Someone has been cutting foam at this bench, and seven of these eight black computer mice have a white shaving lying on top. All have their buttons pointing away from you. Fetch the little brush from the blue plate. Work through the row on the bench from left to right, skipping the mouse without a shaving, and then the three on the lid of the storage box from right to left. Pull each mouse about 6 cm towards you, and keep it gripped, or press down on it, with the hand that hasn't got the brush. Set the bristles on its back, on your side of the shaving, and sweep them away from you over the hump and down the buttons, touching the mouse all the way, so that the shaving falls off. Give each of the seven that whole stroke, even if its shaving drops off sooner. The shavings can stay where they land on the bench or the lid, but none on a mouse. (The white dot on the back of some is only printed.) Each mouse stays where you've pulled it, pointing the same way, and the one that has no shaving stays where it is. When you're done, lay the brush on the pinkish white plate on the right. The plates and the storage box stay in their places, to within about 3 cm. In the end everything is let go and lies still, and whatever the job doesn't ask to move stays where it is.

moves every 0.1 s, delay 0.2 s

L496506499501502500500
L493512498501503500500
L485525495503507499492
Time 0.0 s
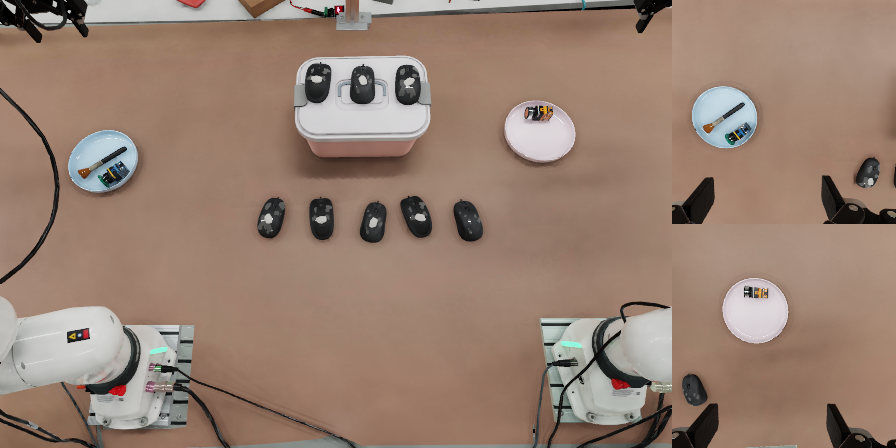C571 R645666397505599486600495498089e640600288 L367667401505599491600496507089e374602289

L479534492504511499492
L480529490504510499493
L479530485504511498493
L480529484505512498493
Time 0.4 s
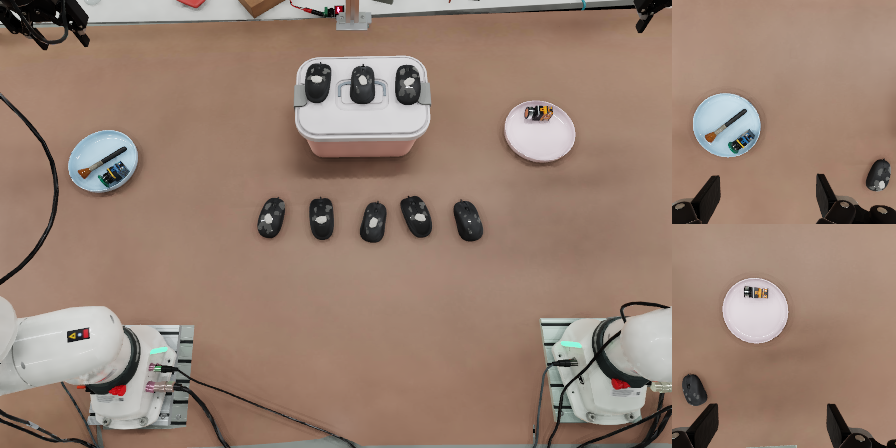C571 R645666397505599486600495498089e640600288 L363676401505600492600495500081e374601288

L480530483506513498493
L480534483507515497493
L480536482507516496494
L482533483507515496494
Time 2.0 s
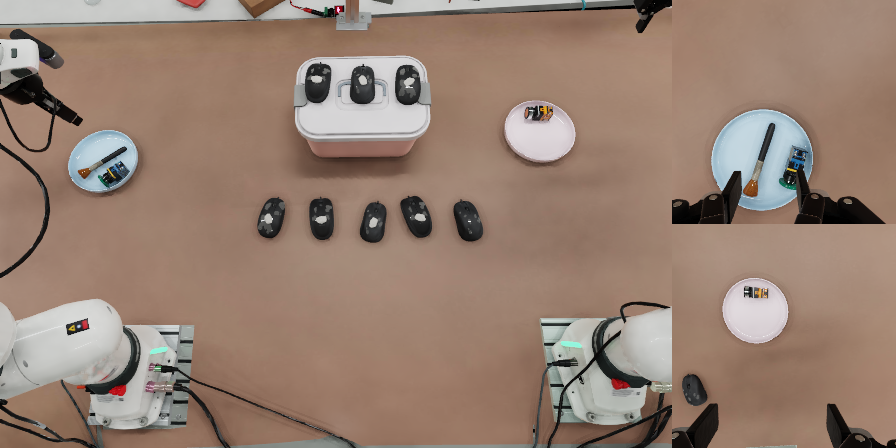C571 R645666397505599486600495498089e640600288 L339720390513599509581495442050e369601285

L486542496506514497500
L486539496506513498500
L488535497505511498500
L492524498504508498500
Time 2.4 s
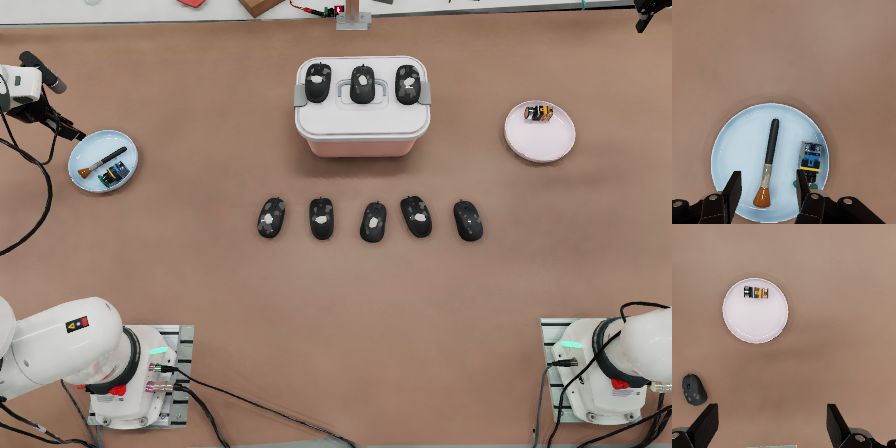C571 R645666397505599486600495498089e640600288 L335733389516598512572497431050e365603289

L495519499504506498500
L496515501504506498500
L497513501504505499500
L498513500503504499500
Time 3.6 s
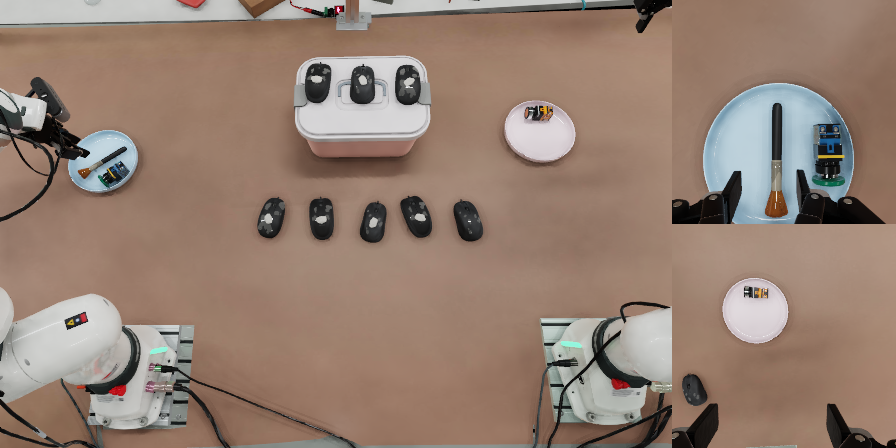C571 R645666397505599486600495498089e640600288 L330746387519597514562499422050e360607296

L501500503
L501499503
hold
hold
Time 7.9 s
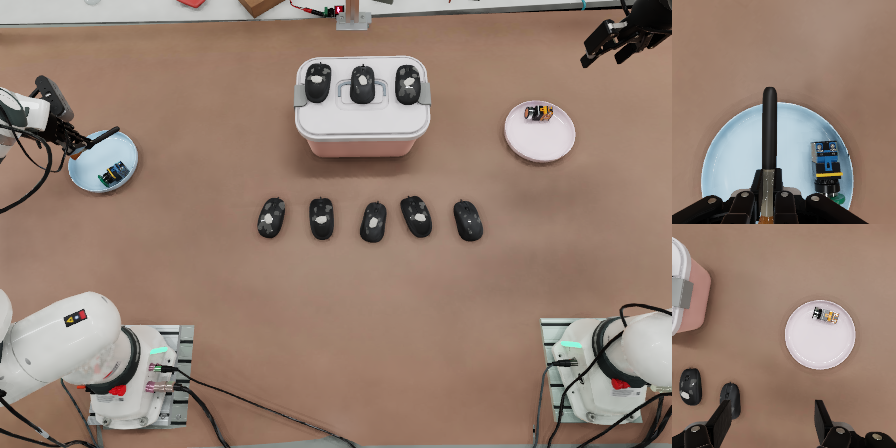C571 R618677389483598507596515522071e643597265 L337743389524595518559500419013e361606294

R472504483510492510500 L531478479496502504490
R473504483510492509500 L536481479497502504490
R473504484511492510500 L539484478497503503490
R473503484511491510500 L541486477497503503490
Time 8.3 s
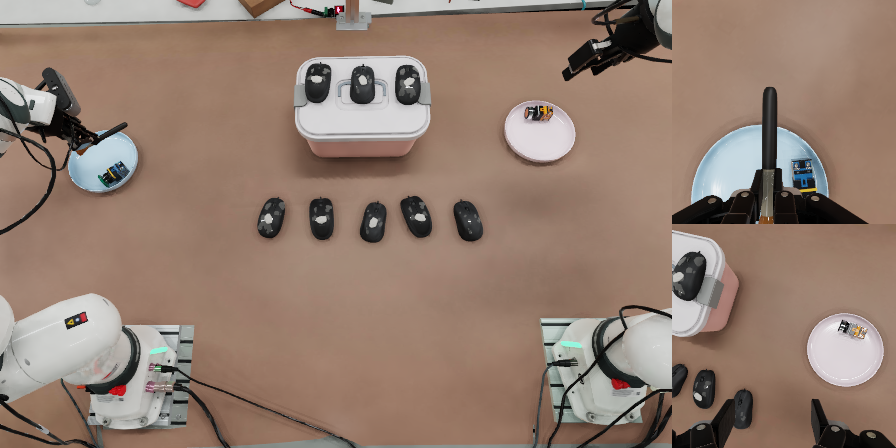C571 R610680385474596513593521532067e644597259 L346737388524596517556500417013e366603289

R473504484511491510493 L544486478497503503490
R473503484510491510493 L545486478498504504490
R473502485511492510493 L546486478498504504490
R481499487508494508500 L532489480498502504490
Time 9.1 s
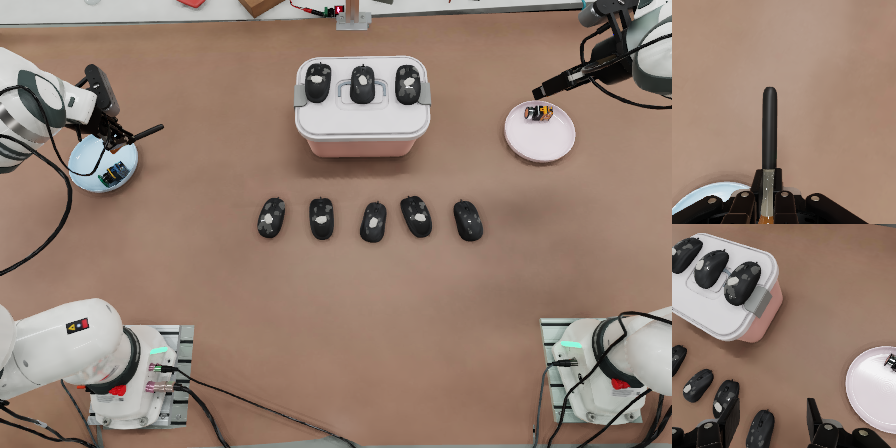C571 R596686381457588522582528549060e648598253 L371732385526596513546500411013e374599282

R482500488508494508493 L532490481499502503490
R480499489509494508493 L534489482499502503490
R476499488510492509493 L540488481499502503490
R482498489508494507500 L530490483499501503490
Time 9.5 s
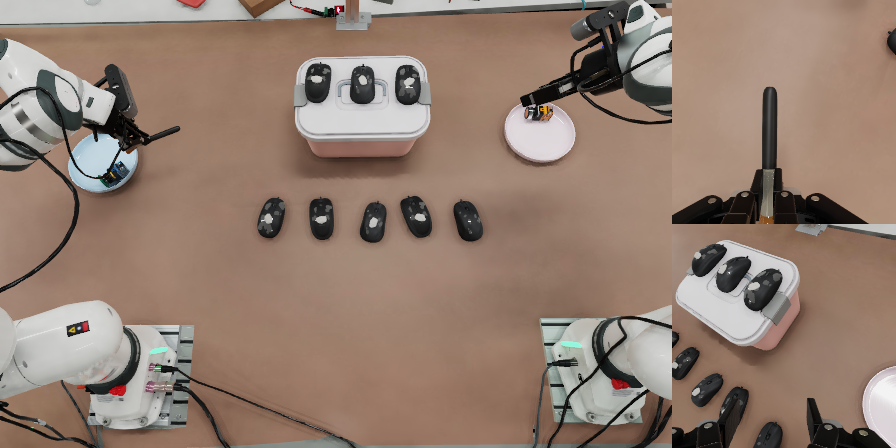C571 R590688379450583525577530556053e650598253 L382730383526596511541500409013e377599279

R482498489508494508500 L532489482499501503490
R480498489509494509500 L533489482499502503490
R476499489510493510500 L538488481499503503490
R483498490508494508500 L528490483499502503490
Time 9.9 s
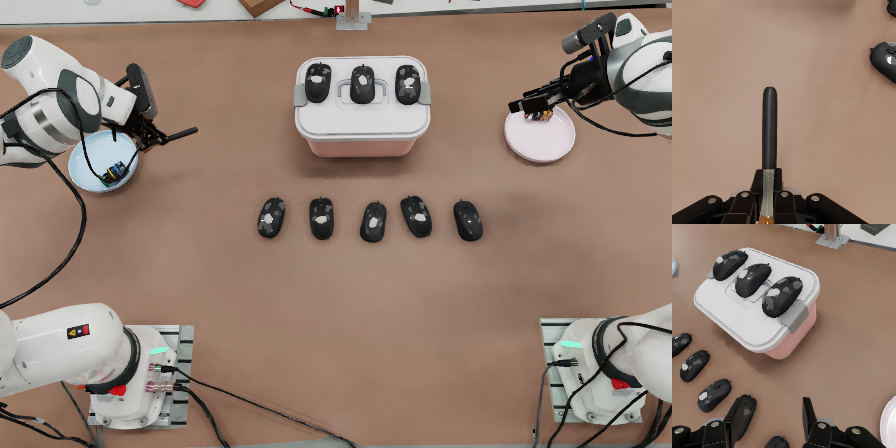C571 R584690378443578527571531563053e652598254 L394729382526596510537500407013e379598277

R482498490508494507493 L529490483499502503490
R480497491509494508493 L531489483499502503490
R476499490510493510493 L537489483499503503490
R482499491507495507500 L528489485
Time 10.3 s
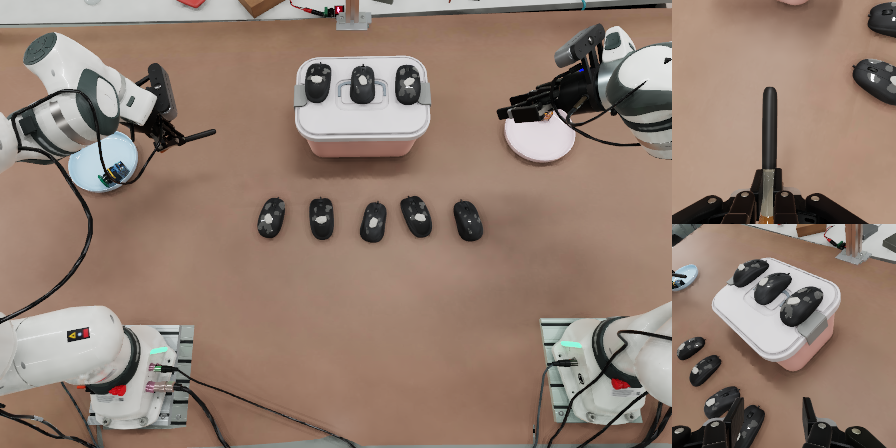C571 R578692376436571528564531570046e655598256 L405727380527596508532499405013e382598276

R483500492507494507500 L529488486500502503490
R481500494508494507500 L531488487500502503490
R477502495510493509500 L537487488500503502490
R483503496507495506500 L528488490
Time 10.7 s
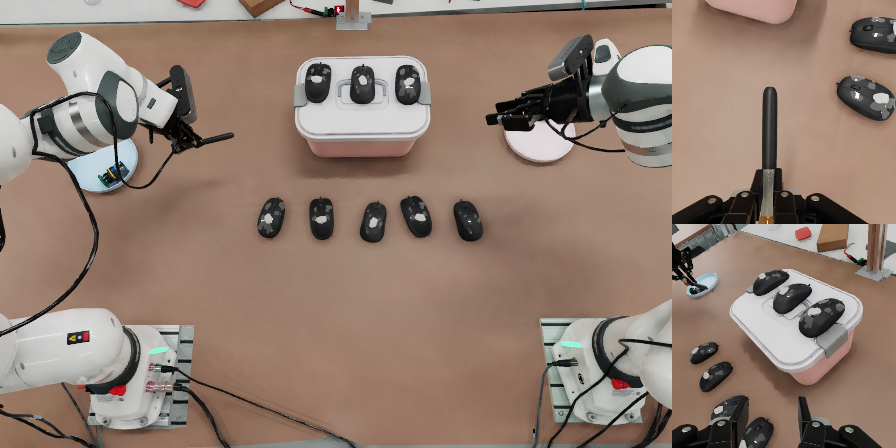C571 R572693373429564528557530576046e657598259 L416726378527596507527499404013e384598275

R482506497507495505500 L530487491500502502490
R479507498507495506500 L532487491500502503490
R474508498509493507500 L538487490499503503490
R480507500506495505500 L528489491499502503490
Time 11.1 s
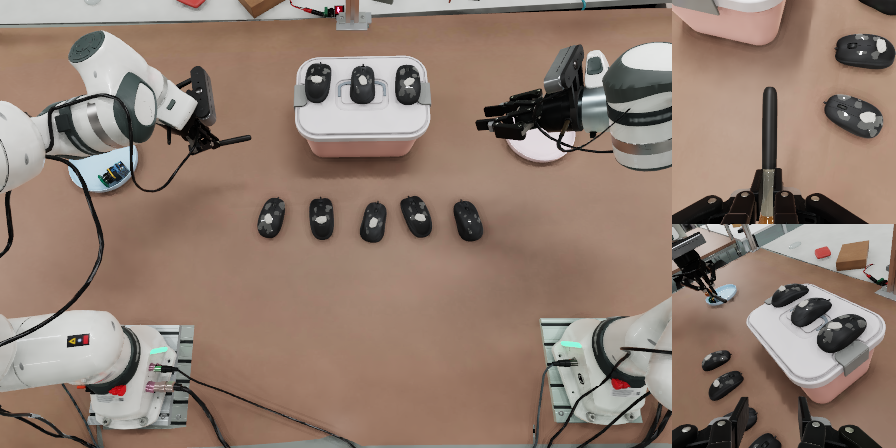C571 R567694371422556528550529582046e658599262 L427724376528596506522500402013e385598274

R479507501506494505500 L529490492499502503490
R476505502507493506500 L530491494500503504490
R471505502509492508500 L536491494500504504490
R477504504507494506500 L527494495499502504490
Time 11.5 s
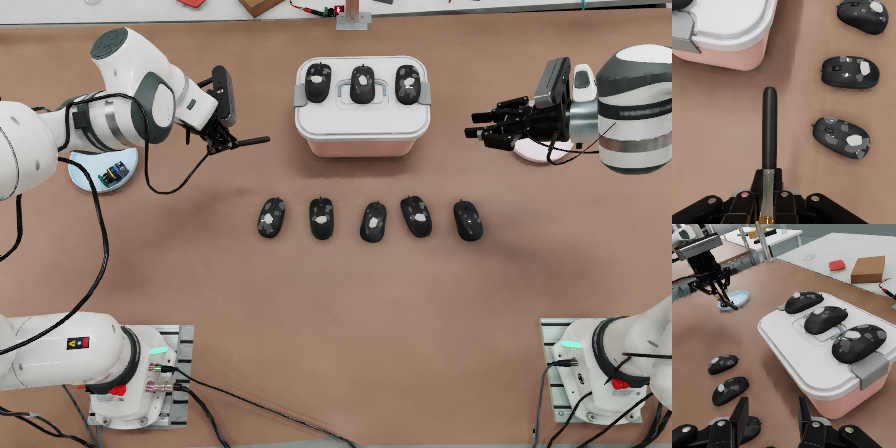C571 R561696369418550526543526586046e656598266 L438721374529596505517500401013e387598273

R476506505507494506500 L530495496499503504490
R473505505507494506500 L532496496499503504490
R469506504508493508500 L538495496499504503490
R476505505506495506500 L529496497499502503490
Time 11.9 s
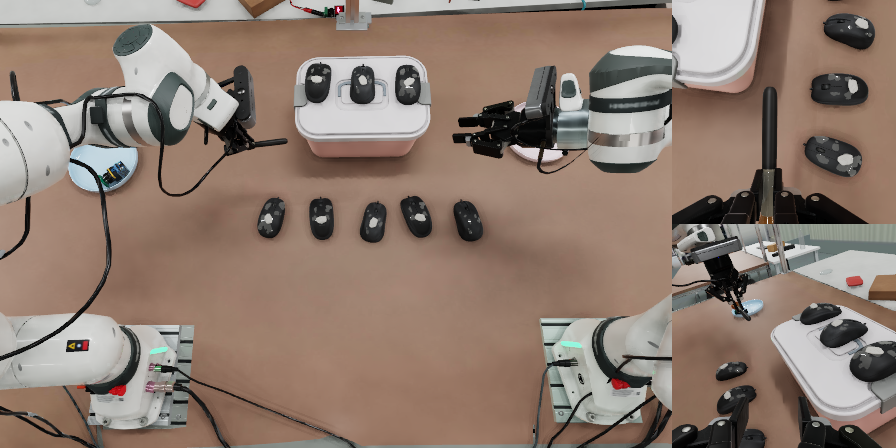C571 R555698367413543523535522591046e651598270 L449718372528596504512500401013e388598274

R475507506507494506500 L531496498499502503490
R473507506508494506500 L532496498499503504490
R468507505509493508500 L539494497500503504490
R475507505507495506500 L530496498500502504490
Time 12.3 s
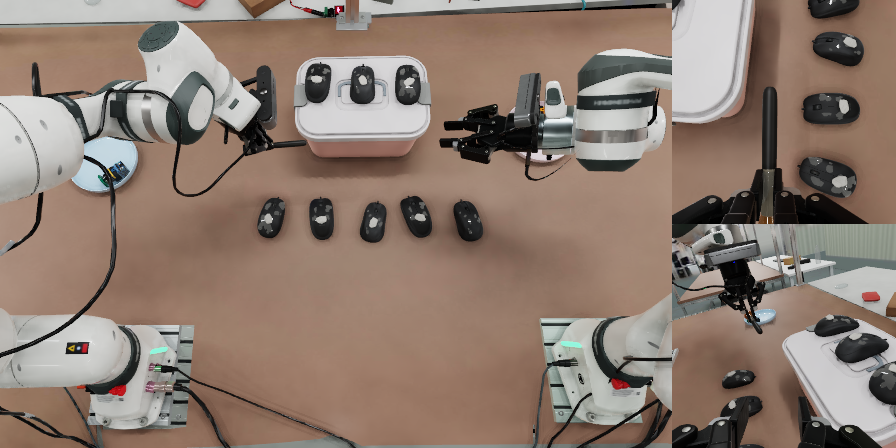C571 R548700366409535520528519594046e645598275 L460717371529596502507500400013e389599277

R474509505507495506500 L532496498500502503490
R471509506508494506500 L533496498499502504490
R466509505509493508500 L539495497499503504490
R474508506507495505500 L530496499500502504490
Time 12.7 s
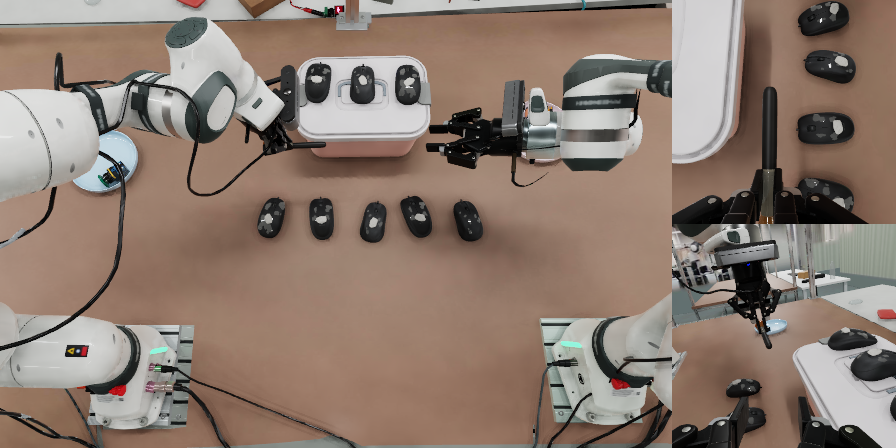C571 R541702365405528516520514597046e637598279 L471715369529596501503500400013e391600281

R473510506507495505500 L533496499500502503490
R472509506507495505500 L532497499500502503490
R471506505507495507500 L532496499500501504490
R475506505506496505500 L526497499500501504490
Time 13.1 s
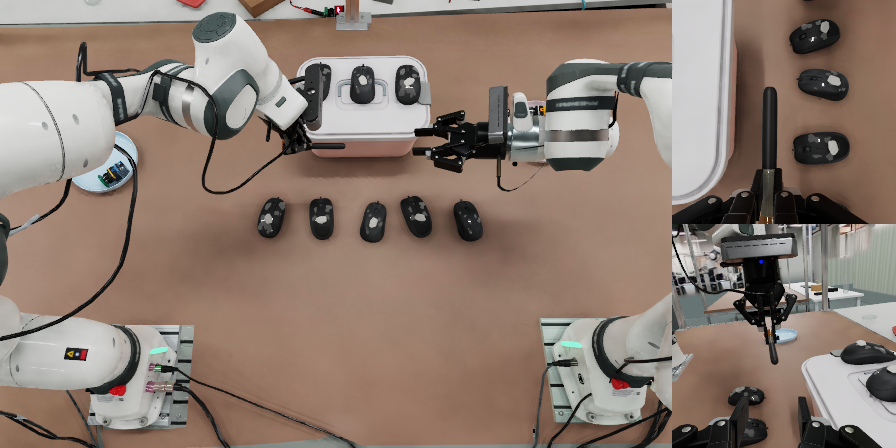C571 R534705365403522512514509599046e628600284 L482713368529596499498500400013e392602285

R477507505505497504500 L523498500500500504490
R479505505504497504500 L519499501501500504490
R481503504504497504500 L516499501501500504490
R483502504504498504500 L514499501501499504490
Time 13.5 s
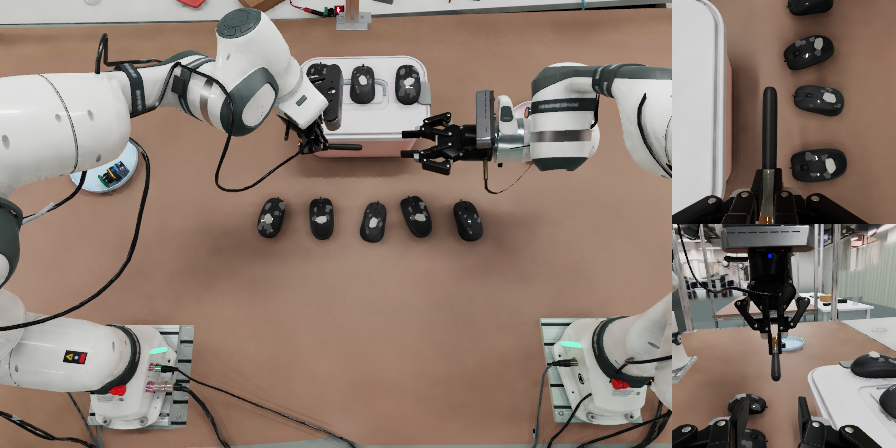C571 R528707365402518508509505599046e621603288 L490712367529596498495499400013e394603289

R485502504504498504500 L512499501501499504490
R488501504503499503500 L508500501501499504490
R489500505503499503500 L507500501501499504490
R489500505503499503500 L506500501501499504490
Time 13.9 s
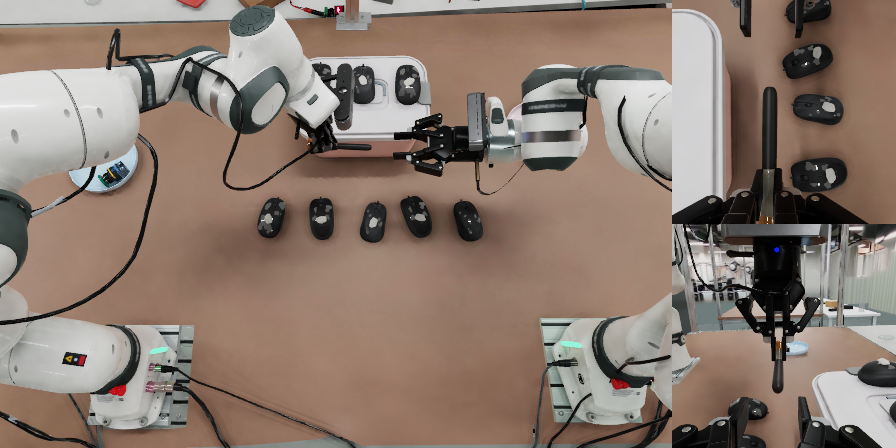C571 R525708365401515506506503600046e617605290 L495711367529596497494499400013e395604291

R488499505503499503500 L507500501501499504490
R489500504503499503500 L508500501501499504490
R491500504502500503500 L505501501501498504490
R493500504502500503500 L503501501501498504490
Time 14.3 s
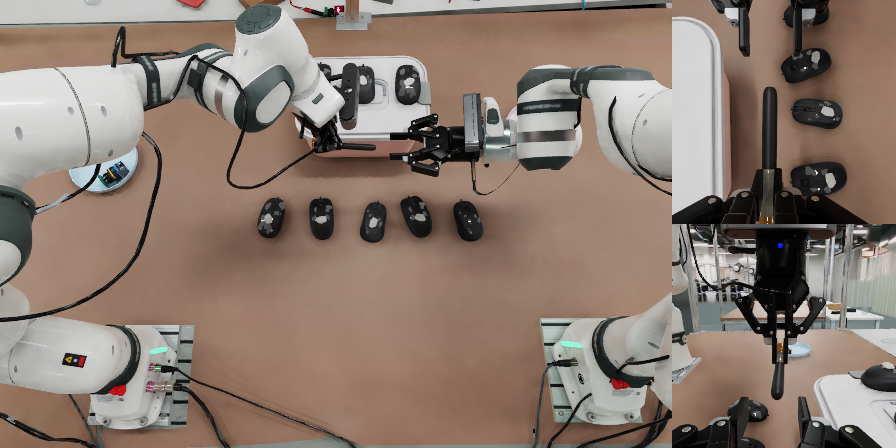C571 R523709365401514505505501600046e615605291 L497711367529596497493499400013e396605292

R494499504 L500502502502498504490
R495498505 L499502502502498504490
R496497505 L498501502502498504490
R496497505 L499501501502498504490
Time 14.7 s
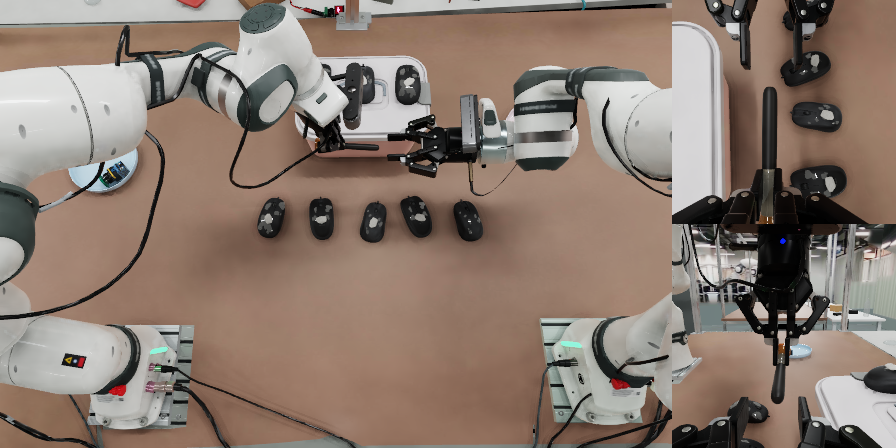C571 R522709364401514504504501600046e614606291 L498711367529596496493498400013e396606293

R497498504 L499501501501498503490
R498500503
R499500502
L499501502
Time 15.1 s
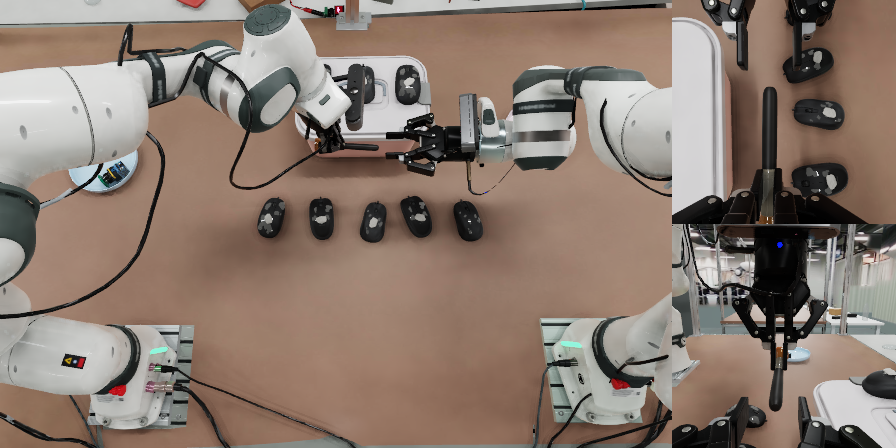C571 R521709365401512505505500600046e614607292 L498711367527596498494500400013e397606293

L499501501
hold
hold
hold
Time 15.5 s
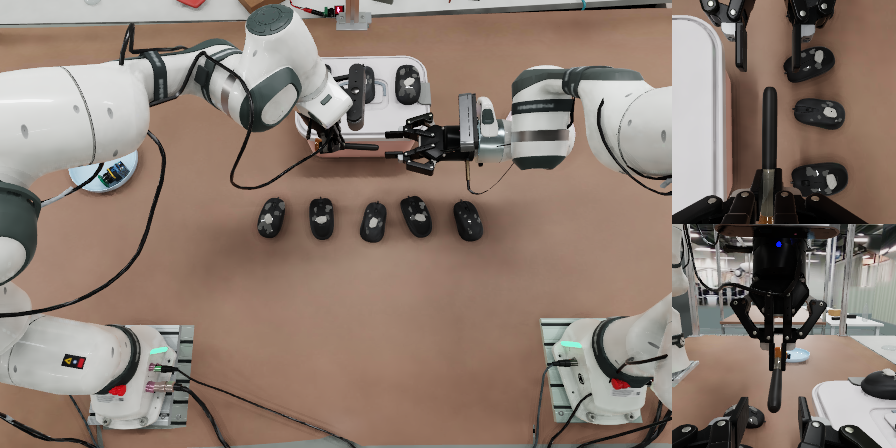C571 R521709366401512505505500600046e613607292 L498711367526597498495499400013e397606293

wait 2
R494501499
R487502500
R474504501500501501500
R465508503
R461512503
R461514504
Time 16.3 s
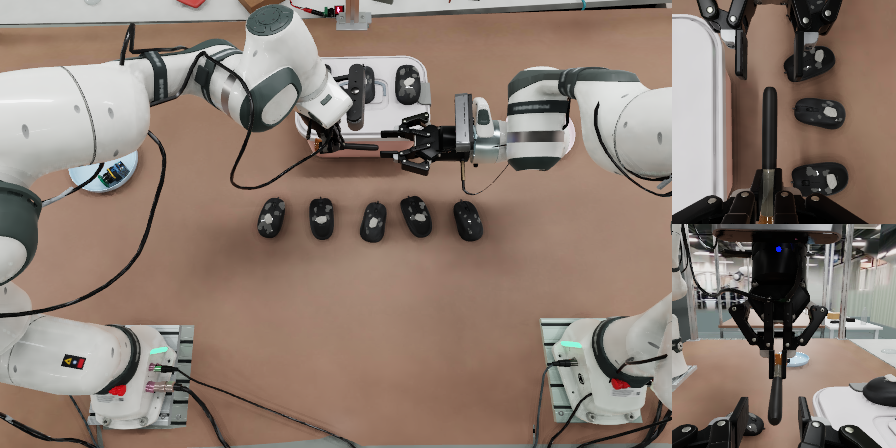C571 R516708366401509506506500600046e611608292 L498711367526597498495499400013e397606293

R469513504500500497500
R477511504500500497500
R486508504500501497500
R491506504499501497500
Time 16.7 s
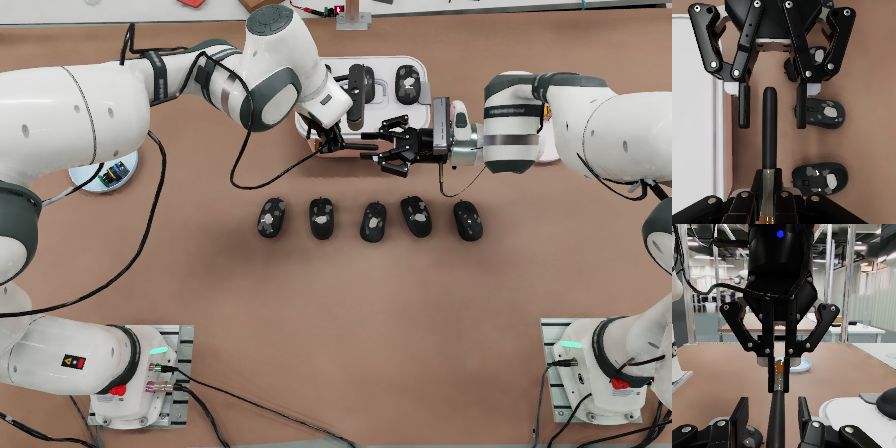C571 R506710366400508505505500600046e606611294 L498711367526597498495499400013e397606293

R495505503499501497500e492502495
R496504502499501497500e493501494
R497505502499501497500
R498505502499501497500
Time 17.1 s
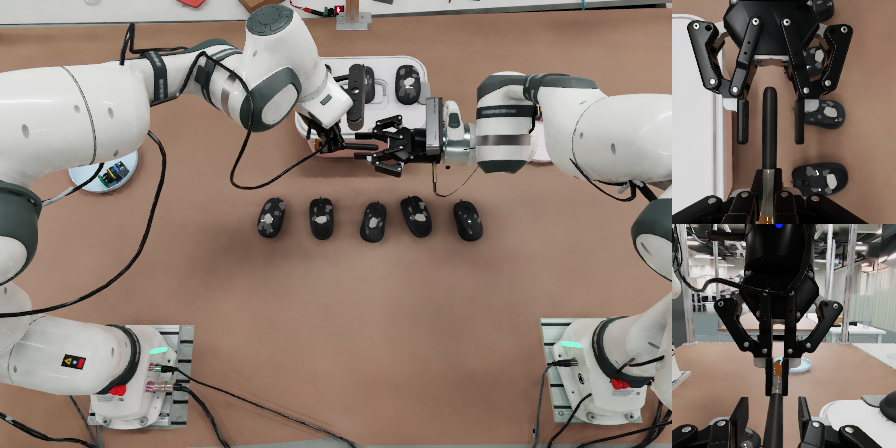C571 R505710366400508505505499600046e604612294 L498711367526597498495499400013e397606293

R498505502499501497460
R498504503499501497460
R498503502498500498460
R499502501499500498472
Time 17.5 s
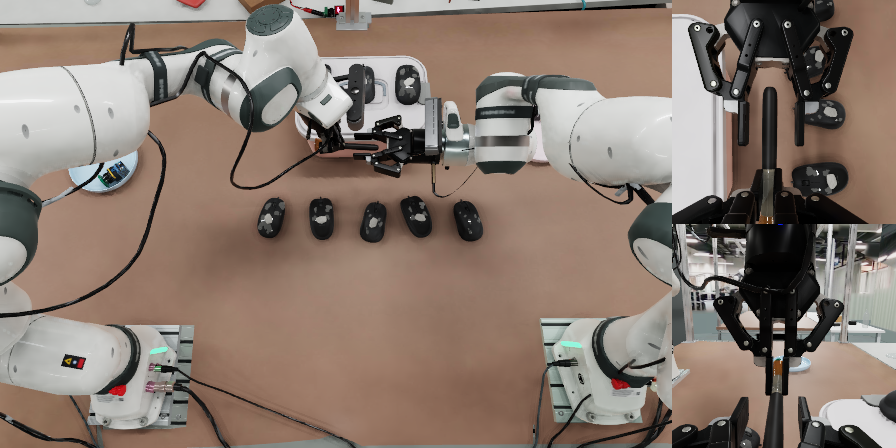C571 R504711366401509506506499600028e603612293 L498711367526597498495499400013e397606293

R499501500499500499486
R500501500499500499486
R500501500499500499486 L500498500500500500540
L500498500500500500540
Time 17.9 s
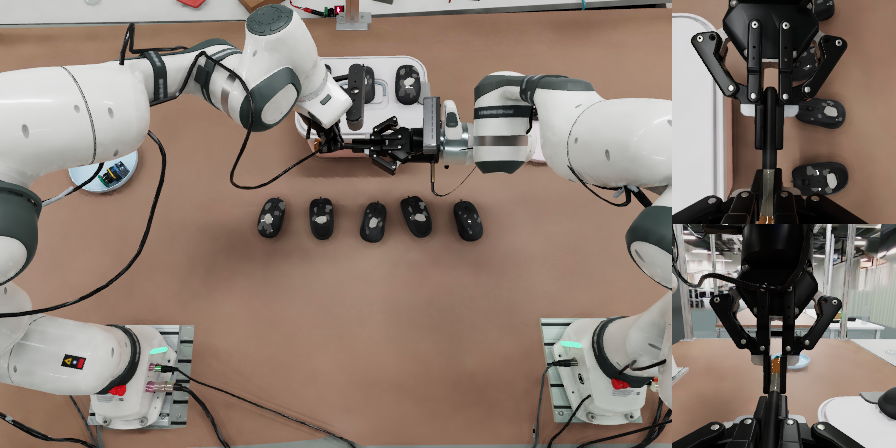C571 R504711367401510506506500600014e603612292 L497711367526597498495499400012e397606293

L495492500500500500540
L490486499500500500540
L481481497503502504540
Re496501497 L473477495506504507539
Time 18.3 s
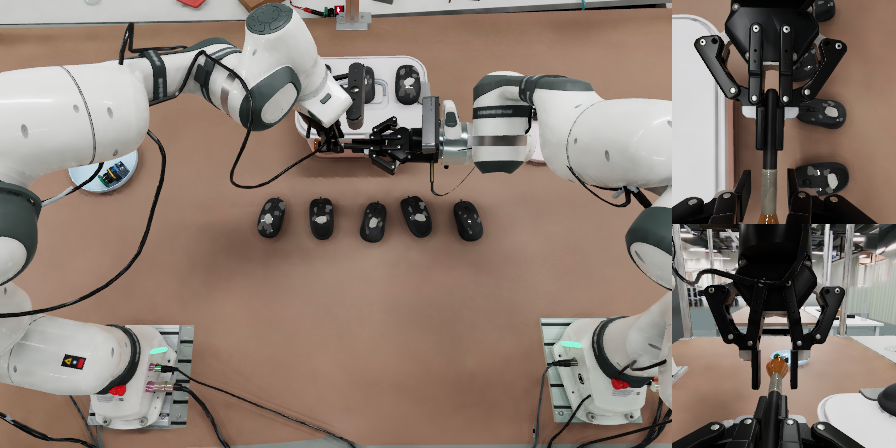C571 R504712367401511506507501600014e603612292 L497710368526597499495500400047e397605292

R501500498500500499490e497499495 L471488489509507511527
R501502498498500496490 L469501485512509514515
R501504496496500492490 L472517479514510516500
R501507496493501488490 L477527475515510518500
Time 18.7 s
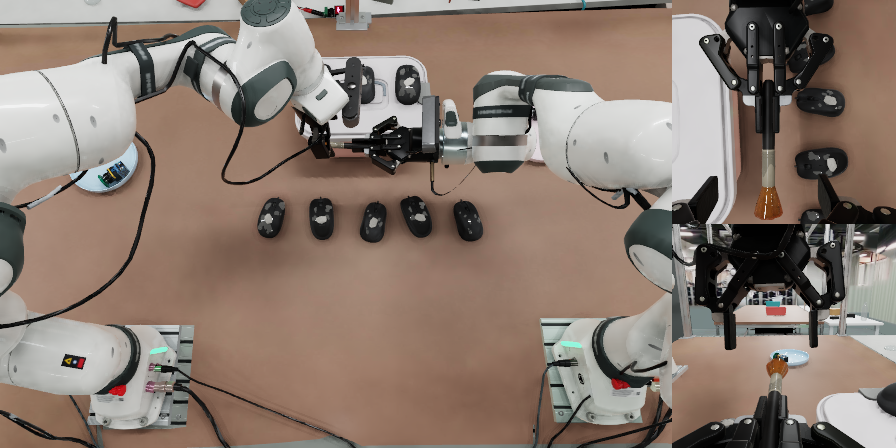C571 R504712367401513506507501600014e602612291 L492704366518598504490506401086e396603286

R501505496492501484490 L482530476516510518500
R500501495491502482490 L485529477517510517500
R500496494490502481490 L487528479517512516500
R501494493490503481490 L487526481516513514500
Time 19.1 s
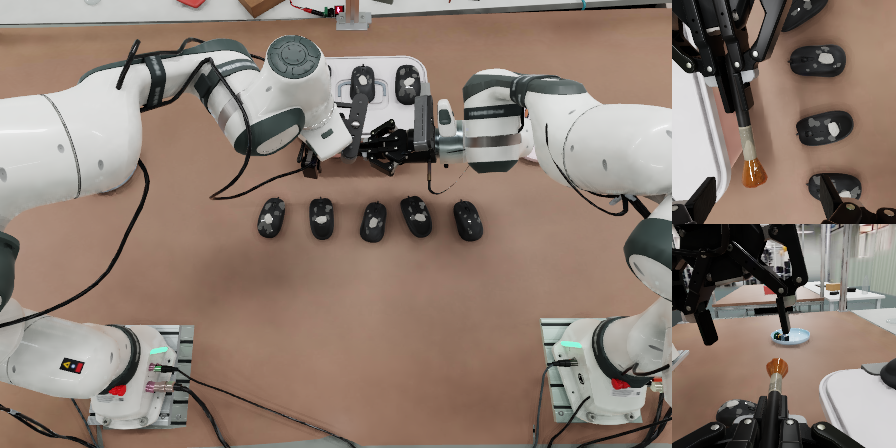C571 R503717367404529506509508599014e602611289 L487711360500598518476518404086e397602282

R501494493490503481490 L487525481513517512500
R501496493490503481490 L487525482511520510500
R501497494489503480490 L485524482509522509500
R500498494489503480490 L484524482509523508500
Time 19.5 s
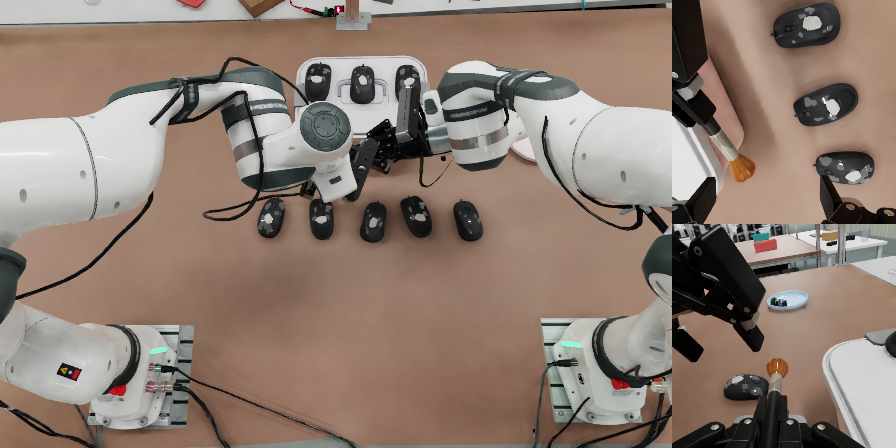C571 R502718365413550504514516598014e603609285 L485718355490594532458526413086e399601280

R499498495490503481490 L482522481508524509500
R499498495490503481490 L481521481508525509500
R499500496490503481490 L480520481508526510500
R499502498490503480490 L479520482508527510500
